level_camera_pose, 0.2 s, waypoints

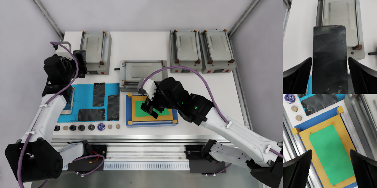R 31 646 191, -70 66 28, 37 0 93, 73. L -320 652 400, -3 40 92, 100 -1 3, 68. Camera 844, 0 94 34, 100 0 0
R508662298430566528537500593073 L420663350497540592600499503068

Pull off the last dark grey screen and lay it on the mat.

L418671339498548588600499502062
